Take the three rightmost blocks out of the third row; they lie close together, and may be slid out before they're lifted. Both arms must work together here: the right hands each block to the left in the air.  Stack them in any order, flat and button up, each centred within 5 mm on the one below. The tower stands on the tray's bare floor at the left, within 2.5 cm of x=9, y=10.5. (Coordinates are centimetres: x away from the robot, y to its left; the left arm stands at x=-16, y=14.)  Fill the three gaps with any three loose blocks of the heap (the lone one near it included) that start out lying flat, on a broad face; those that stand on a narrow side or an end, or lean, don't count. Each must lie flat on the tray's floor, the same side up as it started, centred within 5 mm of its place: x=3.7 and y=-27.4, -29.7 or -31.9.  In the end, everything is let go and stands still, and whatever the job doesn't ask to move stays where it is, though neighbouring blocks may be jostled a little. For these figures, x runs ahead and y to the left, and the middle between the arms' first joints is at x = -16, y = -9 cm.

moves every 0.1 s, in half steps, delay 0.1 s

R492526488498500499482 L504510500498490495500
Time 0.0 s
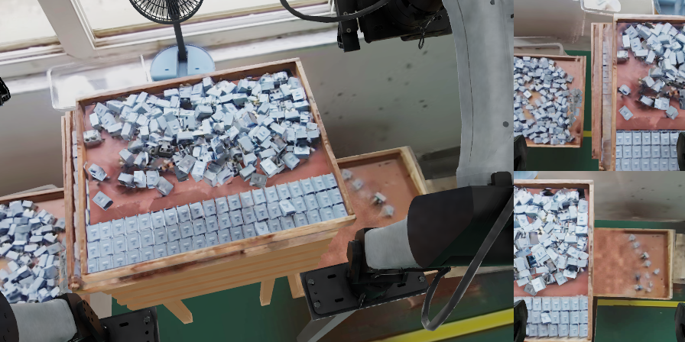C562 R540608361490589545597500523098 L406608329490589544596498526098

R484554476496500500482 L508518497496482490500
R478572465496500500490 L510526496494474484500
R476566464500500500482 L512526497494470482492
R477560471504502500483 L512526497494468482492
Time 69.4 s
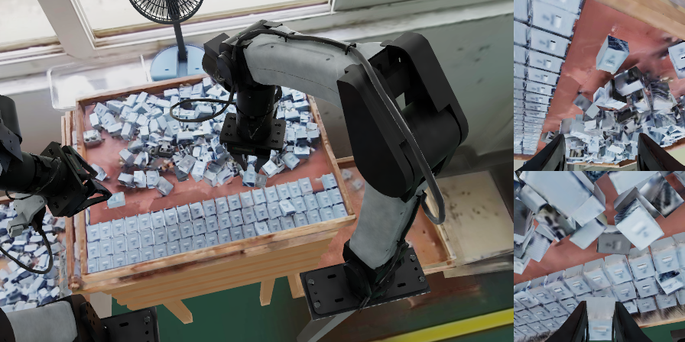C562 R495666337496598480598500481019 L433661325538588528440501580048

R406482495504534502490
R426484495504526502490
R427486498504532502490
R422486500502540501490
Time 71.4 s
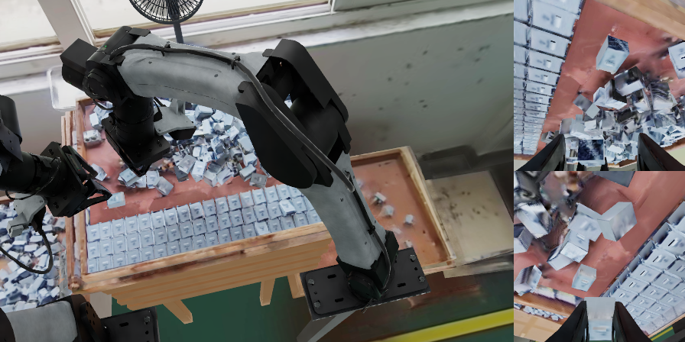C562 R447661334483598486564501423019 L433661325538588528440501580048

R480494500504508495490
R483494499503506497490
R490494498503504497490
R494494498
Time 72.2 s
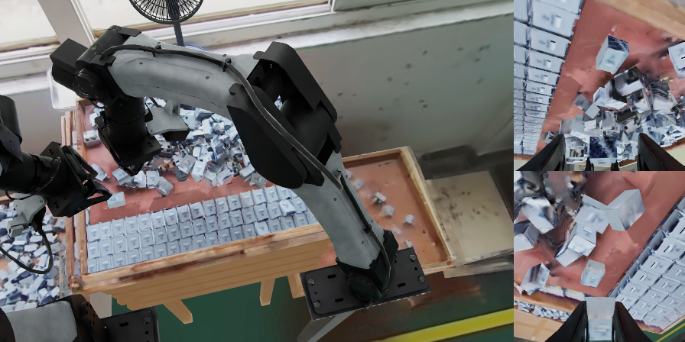C562 R444661334483598487560500420019 L433661325538588528440501580048

R496494498505498498490
R496494498505498498490
R496494498505498498490
R496494498
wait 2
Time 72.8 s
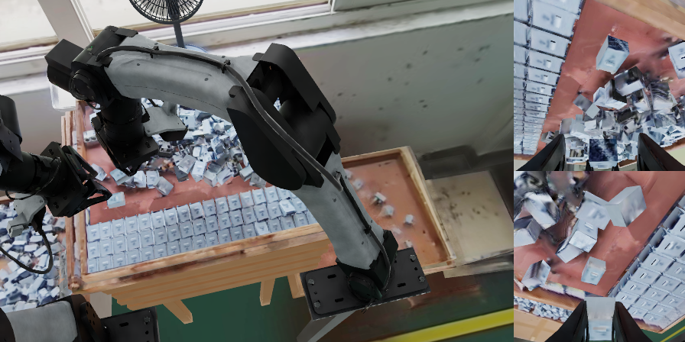C562 R443660334483598489561501420019 L433661325538588528440501580048

hold
hold
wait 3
L508500508
L514500513
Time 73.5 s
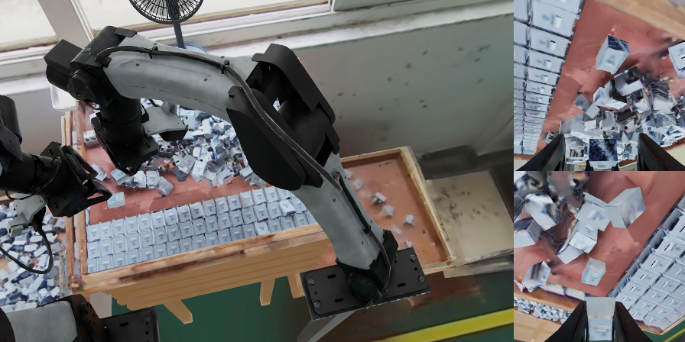C562 R444660334484598489560501420019 L433661325538588528440501580048

L517500516
L508500516
L503500519
L504500521
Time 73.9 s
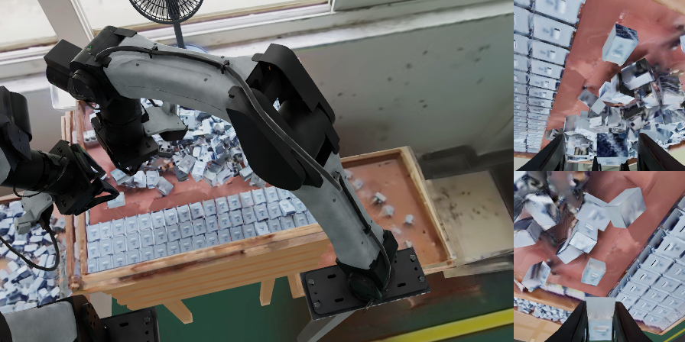C562 R444660334484598489560501420019 L436661326539588527441502581048

L506500522501498503500
L507500525
L503500523
L497498523
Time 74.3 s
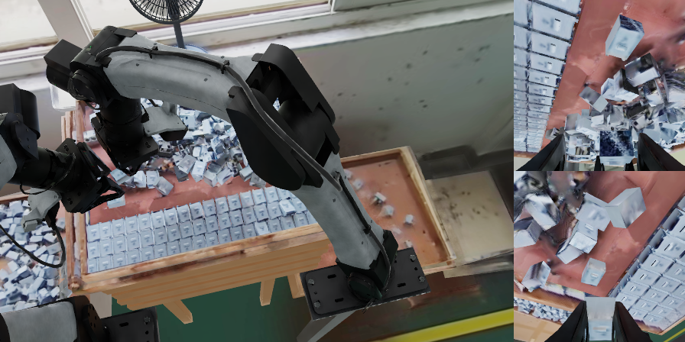C562 R444660334484598489560501420019 L439661327540588525442503581048

L494496519
L492496518
L492496518
L493496517
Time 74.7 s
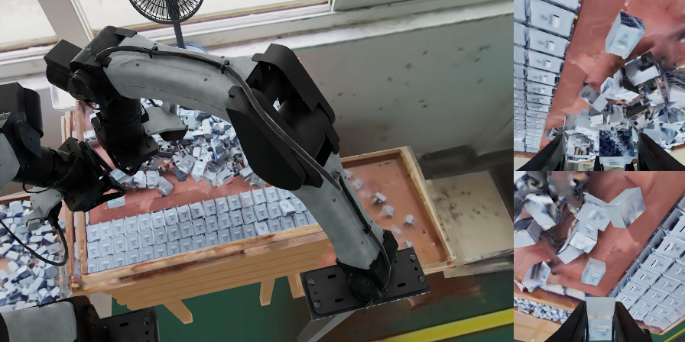C562 R444660334484598489560501420019 L439661327540588526441503581048

L493496517
L493496517
L493496517
L493496517
L494496515
L496498509
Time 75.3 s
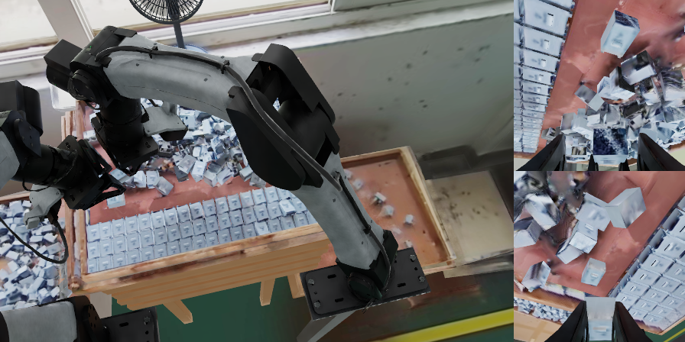C562 R444660334484598489560501420019 L438661329539588527441501580048

L498500506
hold
hold
hold
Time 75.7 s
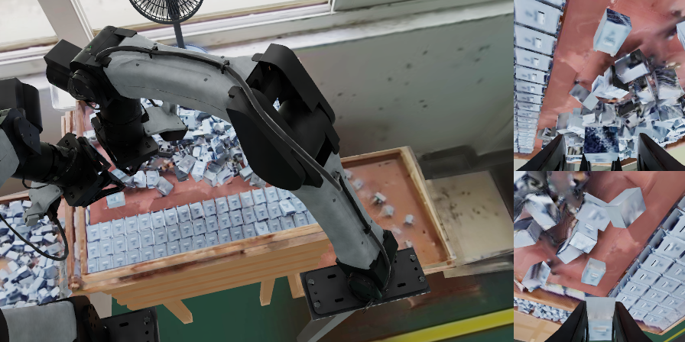C562 R444660334484598489560501420019 L438661330538588527440501580048

hold
L500500500500500500462
L501500498500500500462
L500500500500500500479
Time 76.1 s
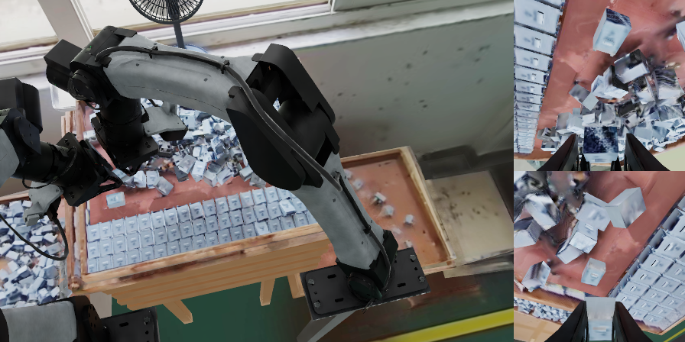C562 R444660334484598489560501420019 L438661330538588527440501580019

L501500498500500500492
L501500498500500500492
L501500498500500500492
R500500500500500500514
R500500500500500500514
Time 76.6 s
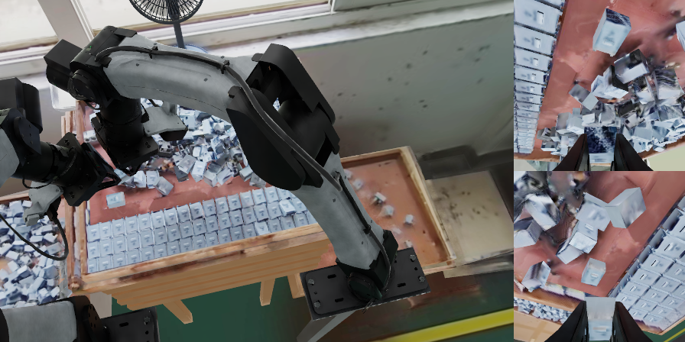C562 R444660334484598489560501420021 L438661330538588527440501580019

R500500500500500500511
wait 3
R521498513 L493500495
R541494526 L489500491
R569496522505486498500 L484502487500504500490
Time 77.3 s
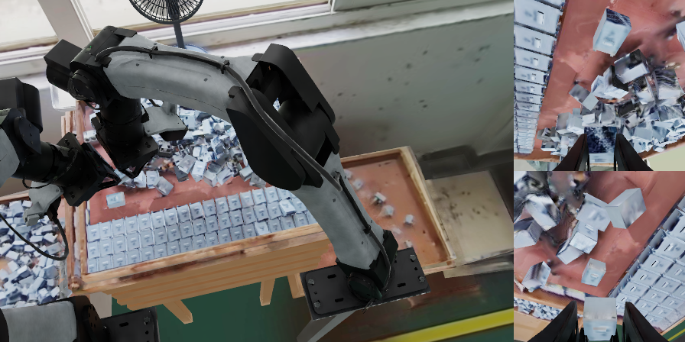C562 R445661335485598489561500420031 L438661330538588527440501580019

R590490523512476498500 L480506485500510500490
R578478515516470503500 L483508484498512499490
R572472511522464505493 L487514486498522499490
R573480511524460504493 L488520488497530497490
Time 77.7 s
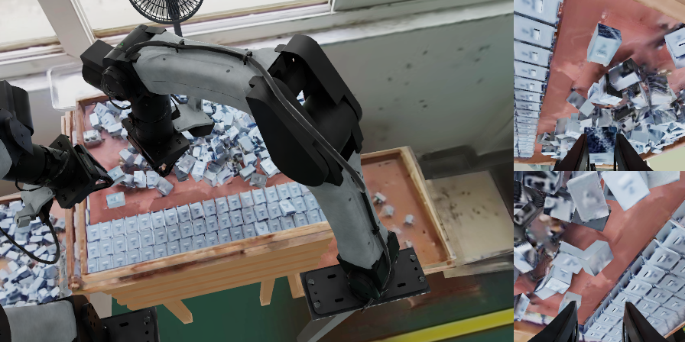C562 R458662336490599490568499427029 L434662328537589526443500582019

R573490511522464500500 L488520493499532497490
R578490515523464501500 L487518495500534496490
R580492516525462502500 L489518495502538496490
R576492515523464501500 L489516495502534496490
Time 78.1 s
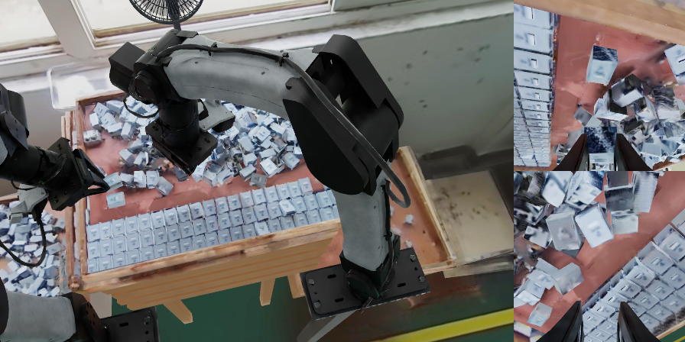C562 R471663336493600495580502440025 L431666328540589520455501589019

R576490515524462499492 L492518494502534496490
R577492517526460500492 L493520491500534496490
R574496514524462499500 L495520491500532496490
R579494514524462499500 L497520492500522496490
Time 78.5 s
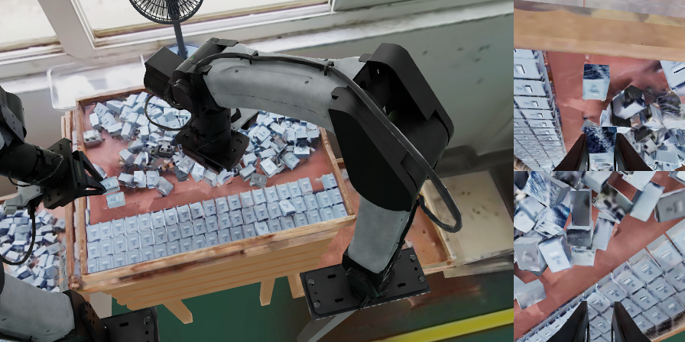C562 R484663336496600502589505454018 L430670329543589514469500595019

R580494516526460500500 L498518490500514496490
R574496514524462499500 L499516493500508496490
R576498515525460497493 L499520493498504495490
R578498515526458496493 L500526494
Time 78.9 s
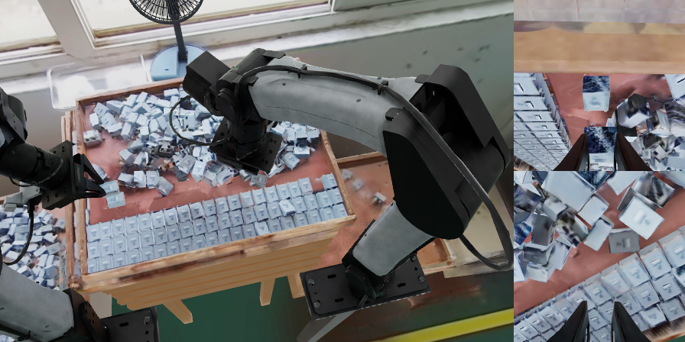C562 R496663336495599509595507470015 L429672329544589512474500597019

R574500514523462497500 L501526492
R577500513524460495500 L503522488
R579500514526458496500 L503516488
R573502511524460495500 L503512488
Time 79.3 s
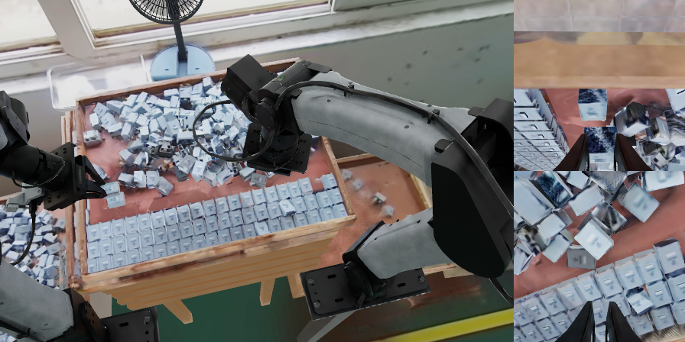C562 R509663337495598517599507487011 L429674329544589512474499597019

R576502510524458495489 L504510486
R576502510525456493489 L504510486498502495490
R570504510522458494500 L504510486496502494490
R568514509522456494500 L505510487496500494490
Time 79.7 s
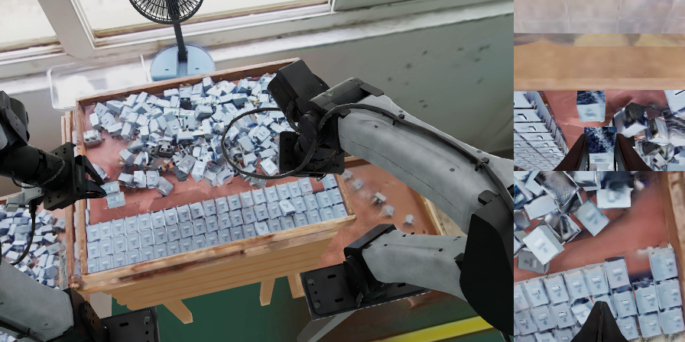C562 R523664337495597524600504502000 L429674329543589512475499597019

R559522510522454494500 L505510487496500494490
R543524507519460497500 L505510487496500494490
R522526509515466500500 L506510485496500494490
R510528513514476504500 L506510485496500494490
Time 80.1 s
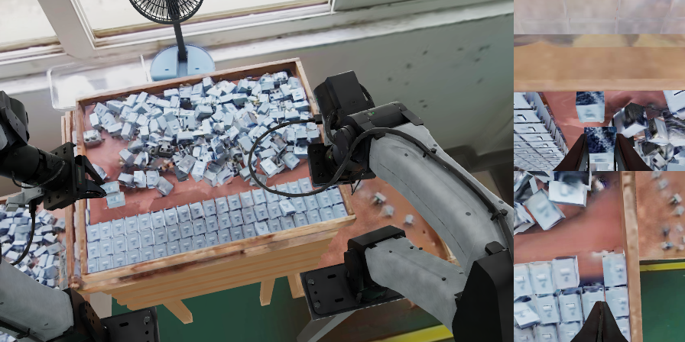C562 R532668336495596529599500517000 L429674329543589513475499597019

R508532512512484503500 L506510485496500494490
R501520513511488505500 L505508487496500494490
R497514516513492505500 L505508487496500494490
R495512517513494505500 L505508487495500496490
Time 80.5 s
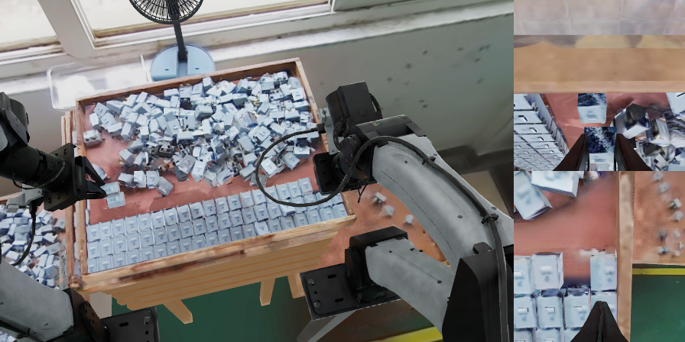C562 R534672336494596529598499522000 L429674329544589512475499597019

R497518512511496505500 L505506489
R497518512509496504500 L505506489
R497518512508496506500 L505506489
R497518512508498506500 L505506489
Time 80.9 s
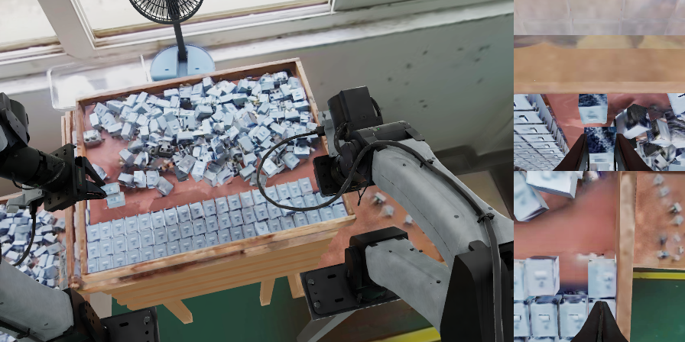C562 R535675336494595529597499522000 L429674329544589512475499597019

R498516510508498506500 L505506489
R495510511509498504500 L505506489
R495506511509498504500 L505506489
R495502511509498504500 L505506489
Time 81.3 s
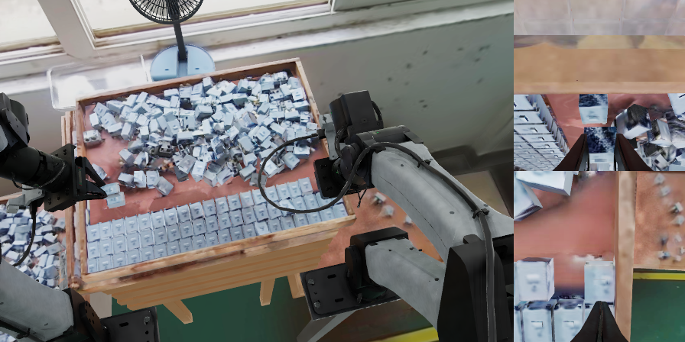C562 R535676337494595530597499522000 L429674329544589512475499597019

R494504508507498505500 L503504493
R495502507507498505500 L502502494
R495502507507498505500 L502500496
R495502507507498503500 L502500496
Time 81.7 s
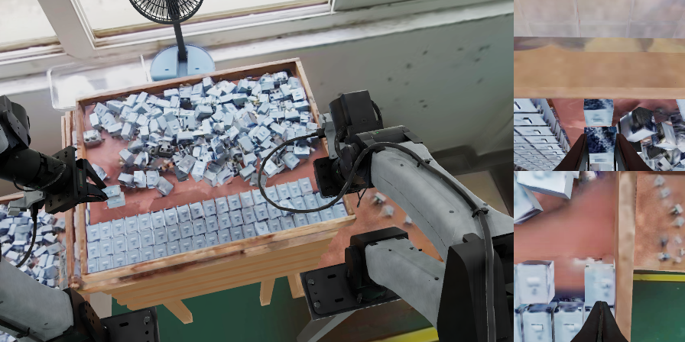C562 R535677337493595530597500522000 L429675328544589511474500597019

R495502507507498503500 L502500496
R495502507507498503500 L502500496
R497502507507498505500 L502500496
R497502507507498505500 L502500496
R495500507505498504500 L502500496
R495500507506498502500 L502500496
R496500505506498502500
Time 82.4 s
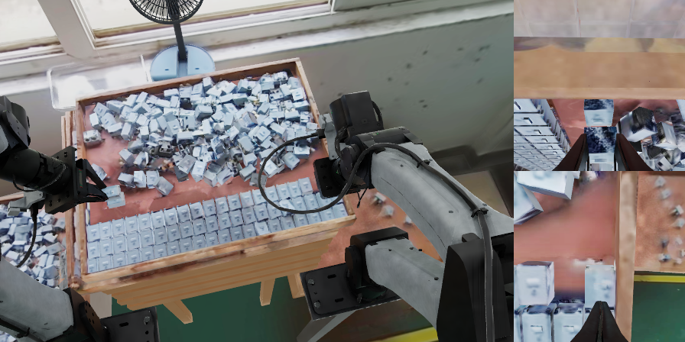C562 R535677337493595531597500523000 L429675328545589511475501597019

R496500505506498502500
R498500506506500502500
R498500506506500502500
R498500506
R498500506
R497500503
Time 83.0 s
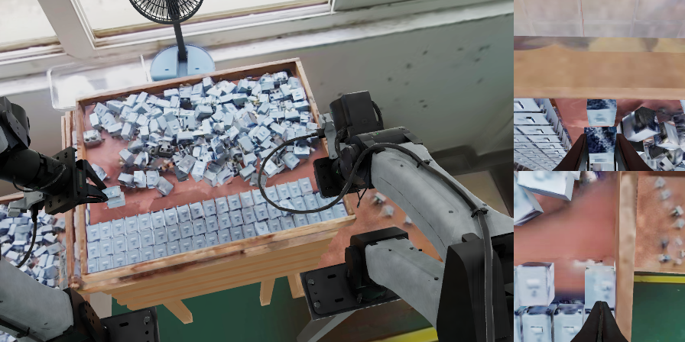C562 R535677337493595531597500523000 L429675327545589511475501597019

R497500503
R498498504
R498498504
R498498504
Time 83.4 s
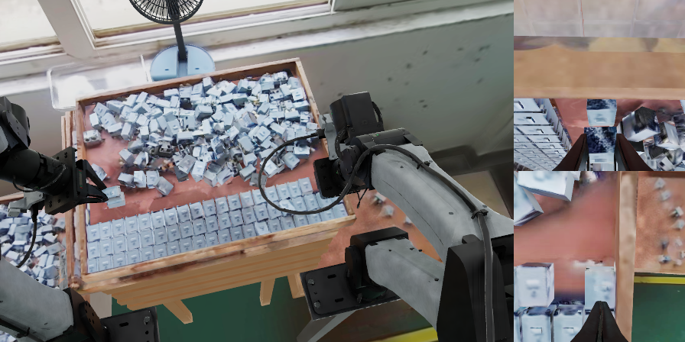C562 R535677337493595531597500523000 L429675327545589511475501597019

R497504501 L500504500
R496512498503498503500 L500508500
R498514499 L500510500
R497512501 L498512504
R496508505505498504500 L495512507
R498508506 L494512508
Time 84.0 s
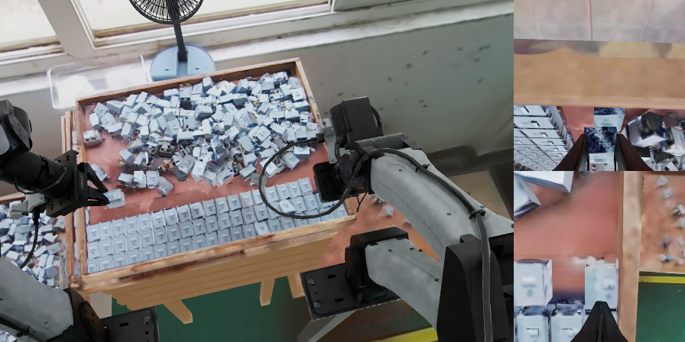C562 R535679336492595531597500523000 L430677326546588509475504597019

R497508507 L496508509
R497508507 L496504509506500500490
R495506511 L496502509506500500490
R495506511 L496502509
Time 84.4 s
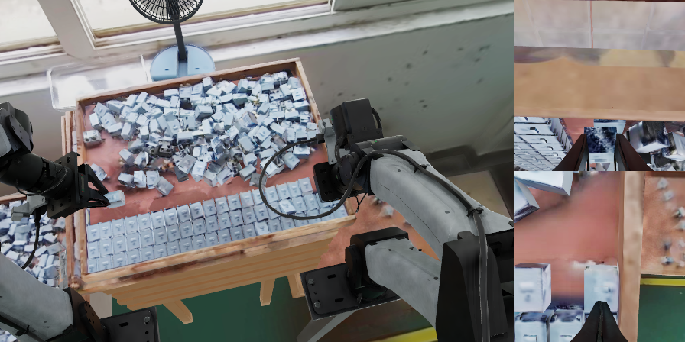C562 R535680337492594532597501523000 L429677326546588509474503597019

R495506513 L496502509
R496504514 L498502510
R496502516 L496502509
R496504516 L496500509
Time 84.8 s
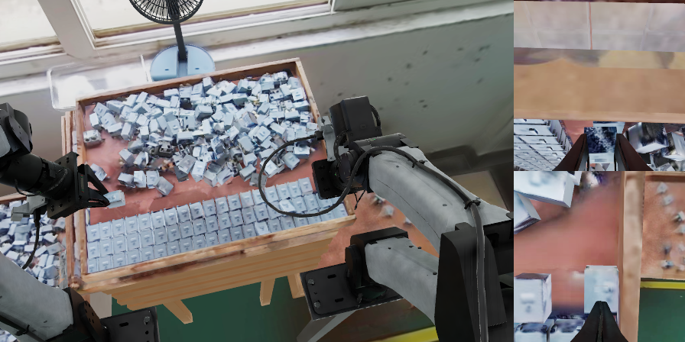C562 R534680339491594533597501523000 L429677326546588509474503597019

R495502511 L497500507
R497502507 L497500507
R497492503493490497500 L497500507
R496482500484482496500 L497500507
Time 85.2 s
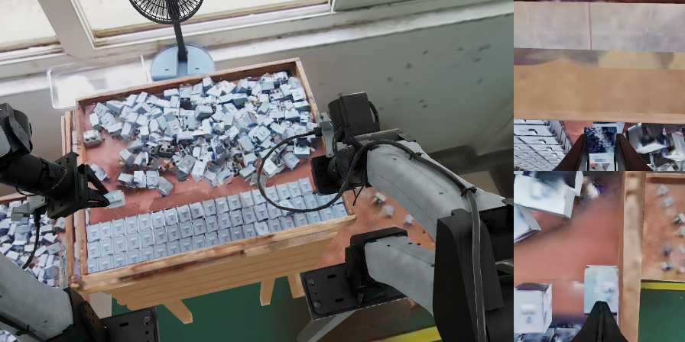C562 R534680340491594533597501524000 L429678326547588509474503597019

R493472501479476493500 L497500507
R490464502476472494500 L497500507
R493472497480464490514 L498500506
R495482491484456487506 L498500504
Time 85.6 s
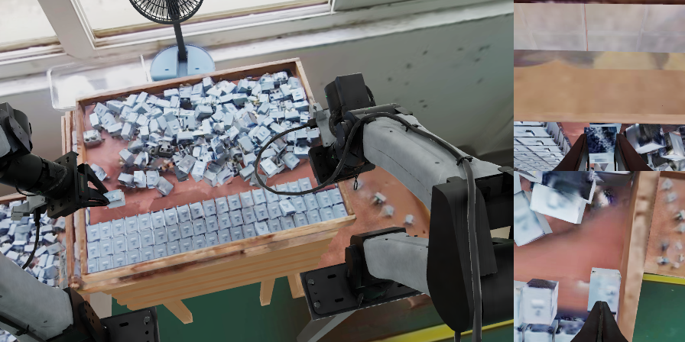C562 R533676343492597522594500535003 L429678327546588510475502597019

R498490484485450485506
R497490486487446484500
R495488491490444483506
R495486496491444481500
